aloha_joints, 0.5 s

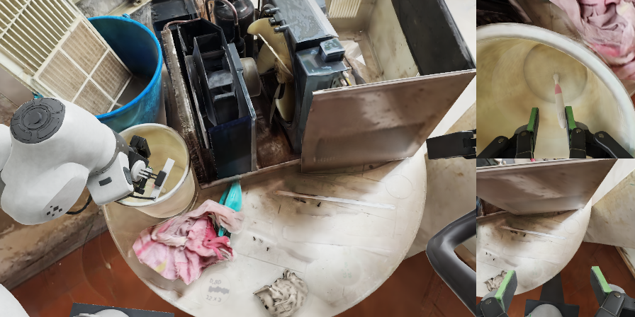R joints 3 -59 -3 -154 0 116 -7, 337 -300 403, 34 5 -94, 17 -99 1, 91. L joints -38 -31 38 -169 33 150 78, 352 251 154, 17 -5 -98, -95 27 -18, 37. Camera 100 -28 844, 41 9 -91, 10 -99 -6
[-0.662, -0.539, 0.671, -2.954, 0.580, 2.622, 1.357, 0.41, 0.060, -1.022, -0.058, -2.696, -0.002, 2.018, -0.117, 1.00]

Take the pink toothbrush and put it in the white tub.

[-0.675, -0.532, 0.680, -2.944, 0.582, 2.617, 1.353, 0.40, 0.060, -1.022, -0.058, -2.696, -0.002, 2.018, -0.117, 1.00]
